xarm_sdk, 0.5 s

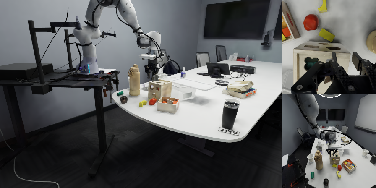R 539 -129 178, -9 -10 -99, -81 59 1, 38. Camera 612 -1441 490, -11 94 -32, 99 11 0
arm.set_servo_cartesian([539.0, -129.4, 178.0, 179.1, -7.8, -126.1])
arm.set_gripper_position(371)

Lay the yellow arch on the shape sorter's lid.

arm.set_servo_cartesian([510.9, -193.6, 173.2, 179.9, -3.6, -122.8])
arm.set_gripper_position(434)
